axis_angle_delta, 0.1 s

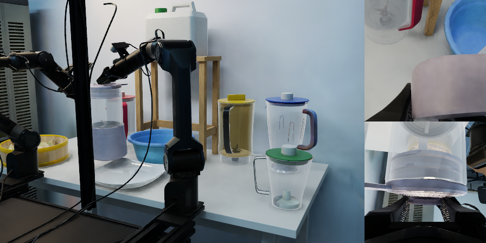R 218 130 325, -4 88 -47, -99 -8 -7, 49. L 226 233 250, 72 -17 -67, -15 -98 9, 17. Camera -817 -725 421, 87 46 -18, 47 -88 -1

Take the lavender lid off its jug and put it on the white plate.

right position: -0.2 0.0 0.6; rotation: 0.01 -0.10 1.00 0.5; gripper: 0.7
left position: 0.0 0.0 0.0; gripper: 0.0
